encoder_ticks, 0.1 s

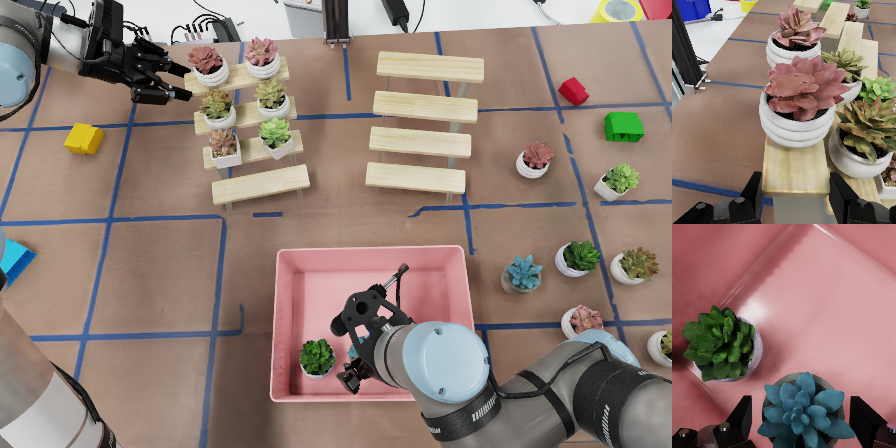R joints 119 -86 145 -164 -83 -10, 264 -36 55, 15 24 -96, 65 -76 -9, 74. L joints -71 -126 -79 -76 41 105, 744 283 177, 13 -76 -64, -98 -17 0, 51. Camera 165 -18 802, 41 3 -91, -1 -100 -4
3401,1065,3702,180,1107,1934,74,1245,612,1149,1184,2514,3243,51

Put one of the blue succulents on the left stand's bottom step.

3401,1104,3710,134,1106,1934,70,1245,612,1149,1184,2514,3243,11
